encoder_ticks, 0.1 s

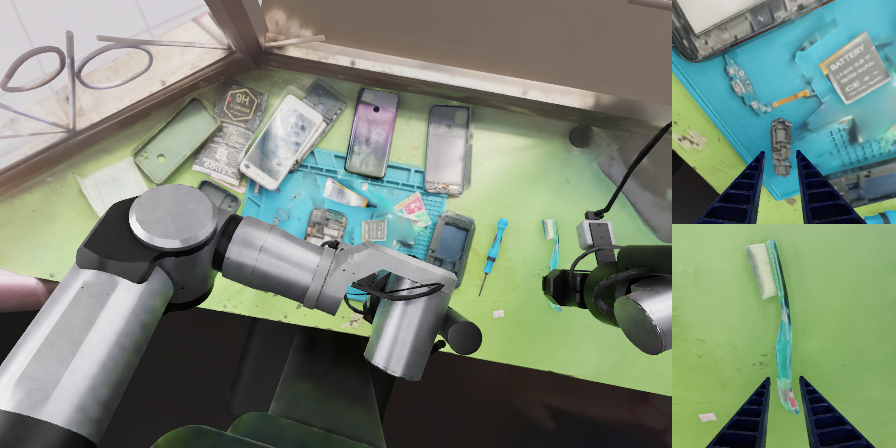R joints -33 -68 48 -100 -66 72 -67, 291 -340 17, 0 0 -100, 26 -97 0, 31. L joints -58 14 -75 -97 49 87 -75, 206 -64 18, 0 -1 -100, 95 -31 0, 33. Camera 283 59 758, -1 0 -100, 30 -95 0
1672,1275,2597,908,1302,2869,1285,31,1387,2202,1192,949,2604,3043,1192,33

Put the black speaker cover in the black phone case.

1672,1275,2597,908,1302,2869,1285,32,1387,2202,1186,957,2602,3037,1193,33
